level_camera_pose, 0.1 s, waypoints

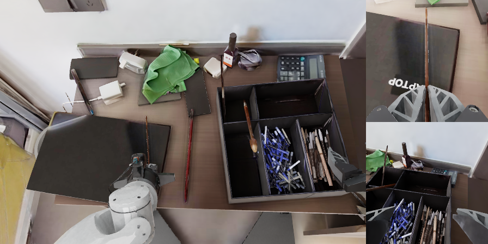R 300 607 174, -21 59 78, 97 1 25, 79. L -153 795 190, -5 82 57, 100 0 10, 2. Camera 843, -7 93 37, 100 7 0
R575652293479559578597501525079 L462699297495582557600500510002

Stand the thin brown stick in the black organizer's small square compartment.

L462697298495582557600500509000
